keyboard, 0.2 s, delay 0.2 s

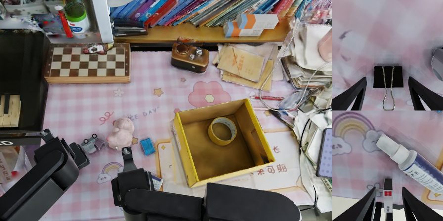R -31 737 88, -2 100 1, 97 2 23, 41. L -216 752 152, -1 100 -1, 79 1 61, 64. Camera 772, 7 90 42, 100 -8 0

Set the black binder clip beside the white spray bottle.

R> s1 z2
